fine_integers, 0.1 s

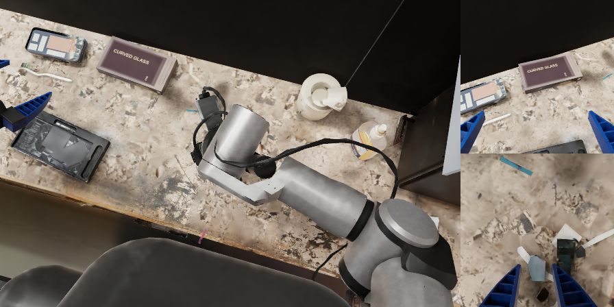R 360 66 35, 25 18 -95, 59 -81 0, 31. L 334 419 232, 75 -31 -58, -36 -93 2, 102. Camera 141 -21 905, 24 7 -97, 27 -96 0
35981,6578,3482,-28641,-9327,-4589,3054,33446,41915,23214,25928,-4672,13298,10220

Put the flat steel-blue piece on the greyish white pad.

35830,6601,2364,-28622,-9332,-4536,3000,33446,41915,23214,25928,-4672,13298,10220
